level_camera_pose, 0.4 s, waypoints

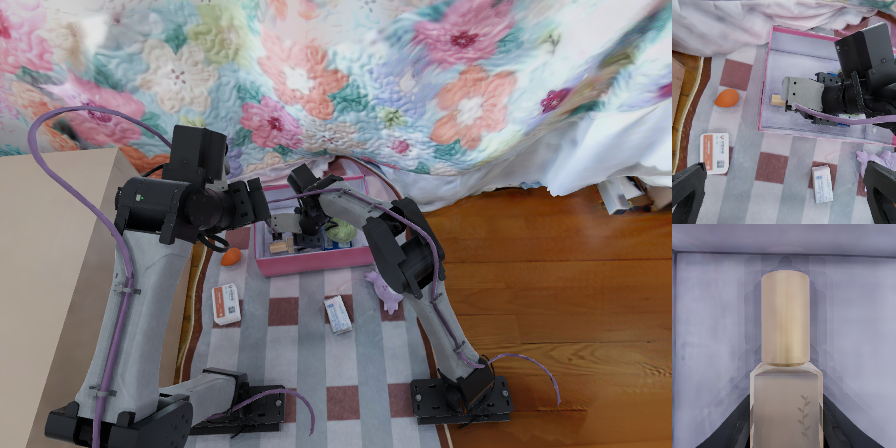R -120 863 452, -42 90 -6, -14 0 99, 31. L -190 553 352, 2 86 51, 96 -16 24, 89. Camera 890, -2 86 51, 100 2 0
R470716363458590494486500599031 L453638338502586551596484524089

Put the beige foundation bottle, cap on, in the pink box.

R469716363455589493485501599000
